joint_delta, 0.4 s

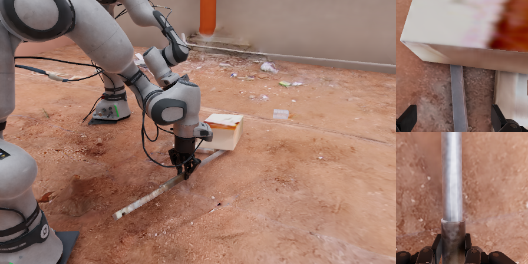R joints 61 19 -25 -130 12 141 -25, 411 -182 76, -7 -6 -100, 78 -62 -2, 31. L joints 15 0 -38 -150 95 175 -107, 420 232 139, 50 -12 -86, -17 -98 4, 89. Camera 448 -923 676, 2 87 -49, 100 -3 0

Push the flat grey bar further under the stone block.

R493507511478522547480470 L500500500500500500500499
